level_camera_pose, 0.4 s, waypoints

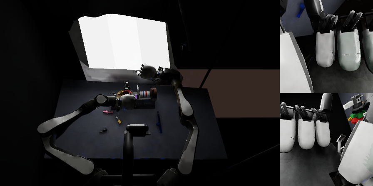R 36 901 781, -43 85 29, 88 47 -8, 58, tips 28 115 72, 31 33 77, 19 75 5, 35 73 -7, 50 72 -24. L -72 971 573, 9 100 -1, 99 -9 14, 23, tips 38 -103 66, 38 -54 68, 19 -76 8, 34 -74 -5, 46 -74 -24. Camera 1137, 1 82 57, 100 -2 0
R509725445457585529588547492058t500500500i500500500m500500500r500500500l500500500 L482743393509600499599491514023t500500500i500500500m500500500r500500500l500500500

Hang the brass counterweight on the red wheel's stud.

R509725445457585530588547492064 L472765383505590456592513536030t500501500
